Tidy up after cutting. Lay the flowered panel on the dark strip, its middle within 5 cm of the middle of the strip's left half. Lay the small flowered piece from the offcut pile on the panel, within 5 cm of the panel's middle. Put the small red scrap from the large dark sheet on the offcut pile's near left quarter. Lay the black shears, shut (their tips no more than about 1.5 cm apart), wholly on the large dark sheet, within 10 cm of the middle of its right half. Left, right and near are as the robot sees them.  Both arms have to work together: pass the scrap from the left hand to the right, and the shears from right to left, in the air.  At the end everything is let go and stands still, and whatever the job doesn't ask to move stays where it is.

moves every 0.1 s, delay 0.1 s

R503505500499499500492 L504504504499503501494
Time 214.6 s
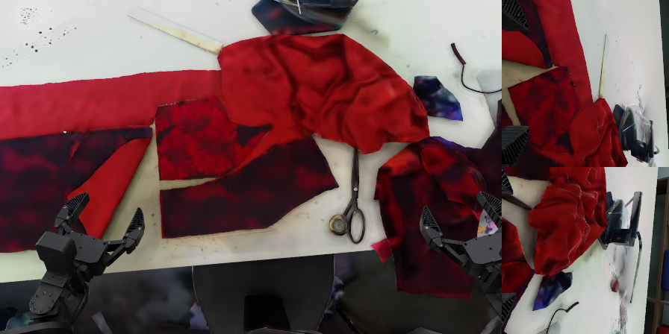C585 R601706254481559578596496526106e592664123 L433709252523560577596497474105e436665124

R507509500498498500492 L508509507498507502494
R510513500497497499483e526488503 L518520516495515504480e447501526
R512514500497497499486e530485504 L527529523492521505482e429504545
R512517498495496499480 L534535528490526507468
R512517498495496499486 L536537531490529509475
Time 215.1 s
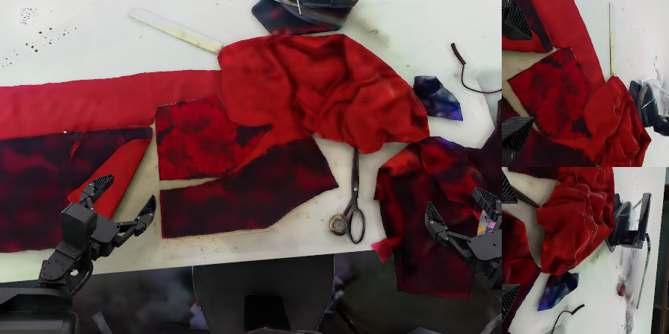C585 R604711254478562575595497530088e600661124 L441718259535568564588500452086e417665138

R512515500496496499481 L534536525490530511470
R513515500497497499486 L531534518490529513480
R512515501497497499481 L527531508490528515478
R511516500496496500486e517496509 L523525502491526516486
R506509501498497500491 L513515500495516511492
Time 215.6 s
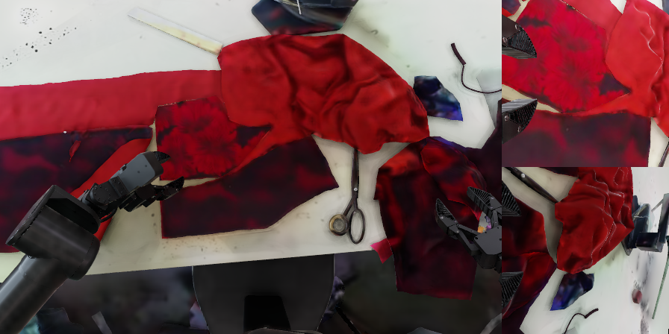C585 R610719253474568569593498537063e608660128 L457735267542586529553503415047e392662180

R507510500498498500486 L513514498495517512491
R508513499497497500489 L515520491493523516493
R512516499496497499481 L519518492493524517490
R511515500496497499486 L518516492494522515493
R509513500497497499485 L513511495496515510494
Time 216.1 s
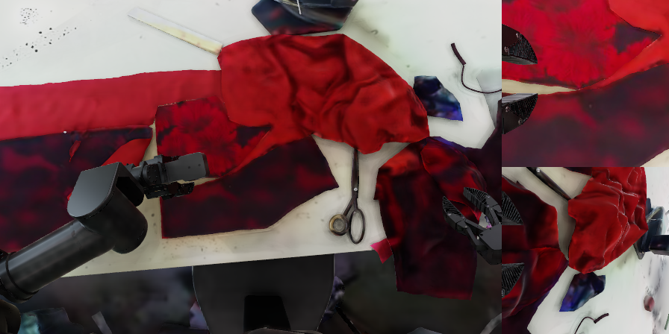C585 R614725253472571564591499541042e614659132 L464744264525597507518502402034e395664204

R508510501498497499490 L506508496497508506500
R504506500499498500494 L502503499499503503500
R502502501
hold
hold
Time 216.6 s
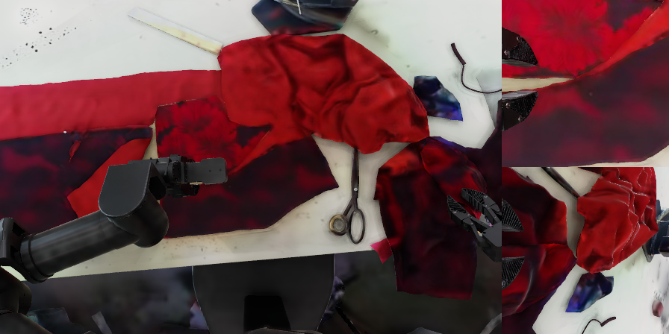C585 R617728253470573561590500544030e617659135 L466747263517598502508500400030e399665212

hold
hold
R498507504497502499500 L500507500
R497513508495503498500 L500514500
R493516511495502498500 L499520499
R493519511495503498500 L499522499
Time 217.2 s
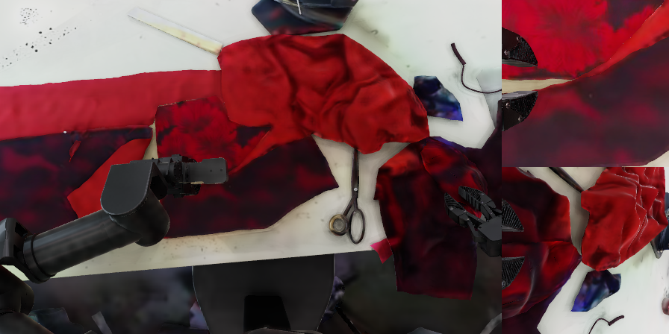C585 R617732255474577559591500541030e619660138 L467750263518598502507501400030e399666212

R495516506497502499500 L499517499
R497511502 L499512498
R500506499500500500470 L500506499500499500470
R501503498500500500470 L499503499500499500470
R501502498499500500478 L499501500500500500478
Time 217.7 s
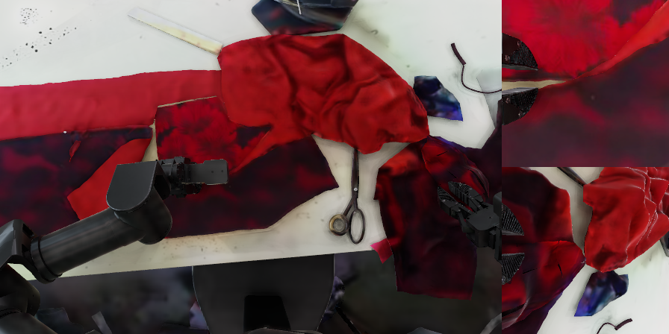C585 R615737258475578557592500540018e621663142 L467755263518598502508500400015e401668211

R501503497499500500486 L499501500500500500492
R501502497499501500487 L499501500499500500492
R501502497499501500487 L499501500499500501492
R500502498
R500502498
